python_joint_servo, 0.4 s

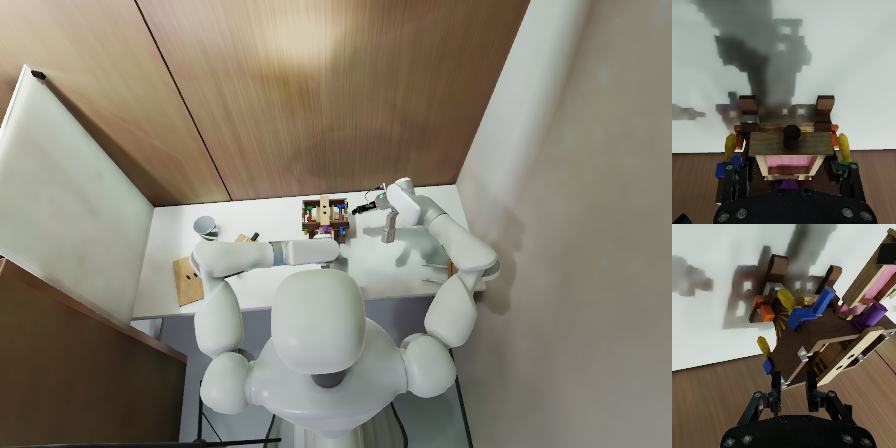R joints 109 35 -125 -65 -49 -50 -10, 591 -138 184, 29 55 -79, -36 82 44, 23. L joints -109 10 119 -94 14 -2 -61, 485 -9 130, 50 -2 -87, 4 100 0, 60. Camera -136 -29 1298, 52 -2 -85, -7 -100 -3
right.servo_j([1.897, 0.604, -2.183, -1.133, -0.851, -0.873, -0.172])
right.gripper.move(0.023)
left.servo_j([-1.897, 0.175, 2.070, -1.644, 0.251, -0.029, -1.073])
left.gripper.move(0.060)

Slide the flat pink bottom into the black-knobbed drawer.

left.servo_j([-1.886, 0.162, 2.076, -1.583, 0.255, -0.070, -1.056])
left.gripper.move(0.019)
